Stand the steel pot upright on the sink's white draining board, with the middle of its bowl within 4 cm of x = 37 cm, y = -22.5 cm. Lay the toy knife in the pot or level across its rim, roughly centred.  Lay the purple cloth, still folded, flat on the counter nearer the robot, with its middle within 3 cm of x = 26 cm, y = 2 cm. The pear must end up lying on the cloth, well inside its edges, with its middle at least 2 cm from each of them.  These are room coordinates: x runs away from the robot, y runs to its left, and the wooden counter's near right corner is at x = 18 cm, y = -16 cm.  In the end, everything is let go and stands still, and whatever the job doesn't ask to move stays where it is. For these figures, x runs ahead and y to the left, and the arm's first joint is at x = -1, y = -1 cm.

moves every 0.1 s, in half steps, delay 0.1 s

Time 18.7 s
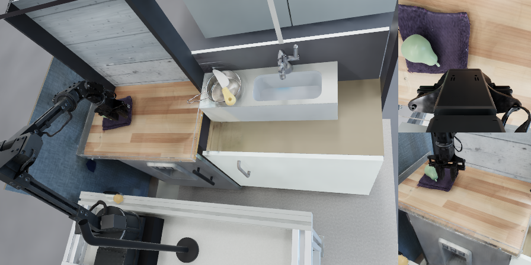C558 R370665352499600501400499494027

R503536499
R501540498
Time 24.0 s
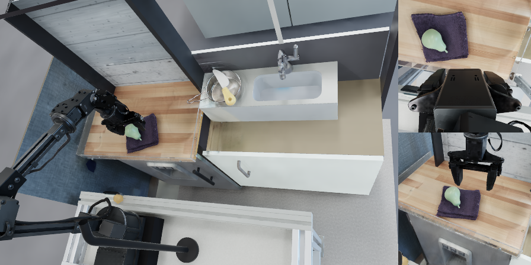C558 R395646330498600500400498496055

R501496498
R501496498
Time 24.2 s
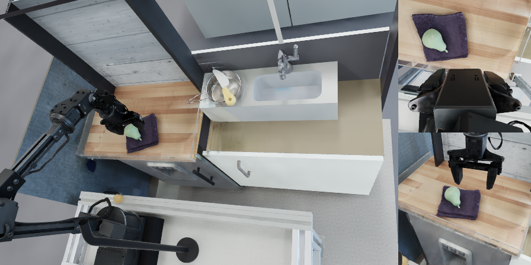C558 R395646330499600500400499496055

R503496499
hold
hold
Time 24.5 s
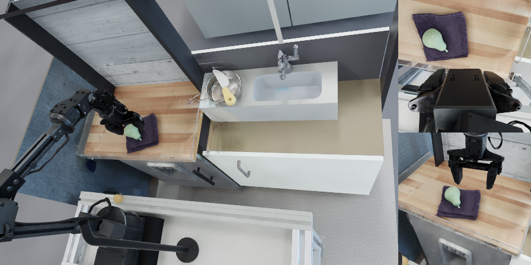C558 R395646329498600500400498496055

hold
hold
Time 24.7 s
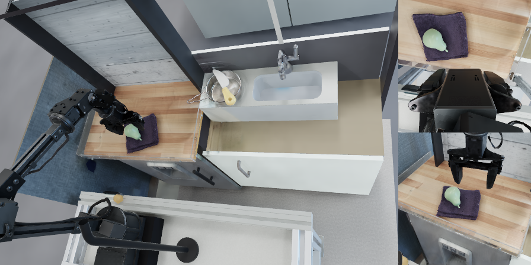C558 R395645329498600500400498496055

hold
hold
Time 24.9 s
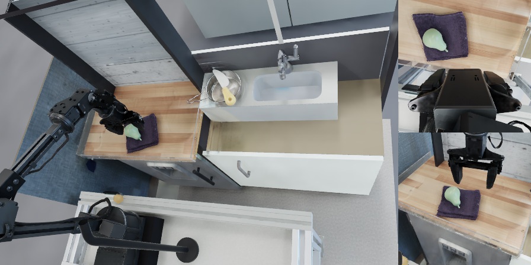C558 R395645329498600500400498496055

hold
hold
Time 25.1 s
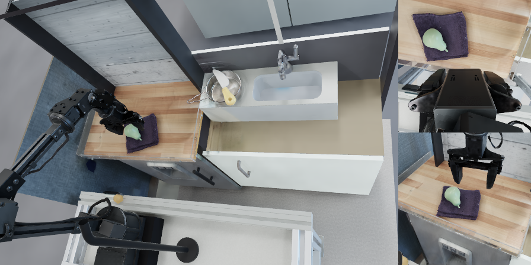C558 R395645329498600500400498496055

hold
hold
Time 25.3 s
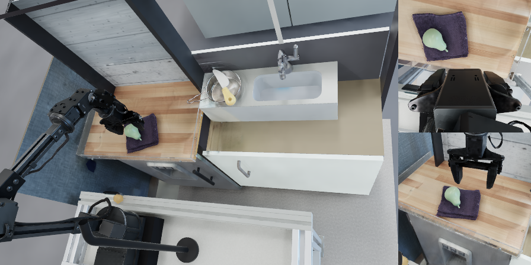C558 R395645329498600500400498496055

hold
hold
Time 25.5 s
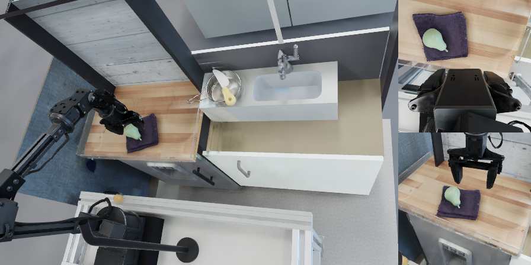C558 R395645329498600500400498496055

hold
hold
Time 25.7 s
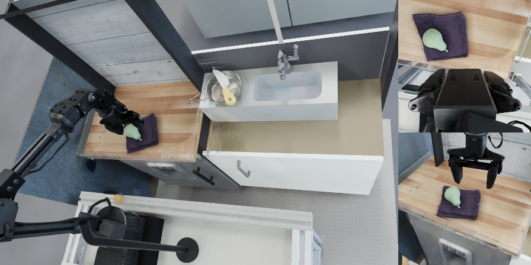C558 R395645329498600500400498496055

hold
hold
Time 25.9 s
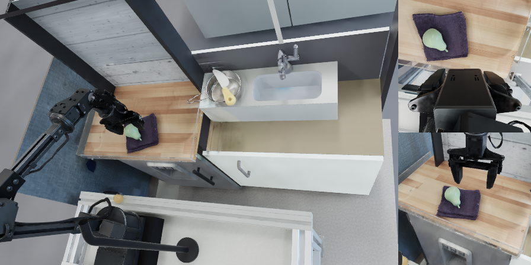C558 R395645329498600500400498496055

done
